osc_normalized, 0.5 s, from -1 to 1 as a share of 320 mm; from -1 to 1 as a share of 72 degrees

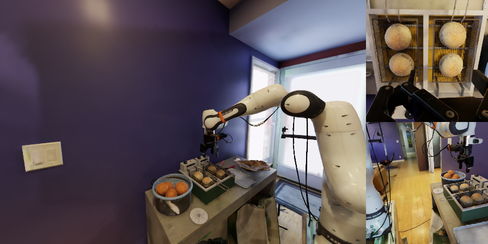R 616 -30 273, 0 -2 -100, 16 99 -2, 87. Camera 135 714 637, 70 -70 -12, -71 -71 -1

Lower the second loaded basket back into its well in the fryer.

[-0.009, -0.022, 0.014, 0.008, -0.003, 0.001, -0.99]
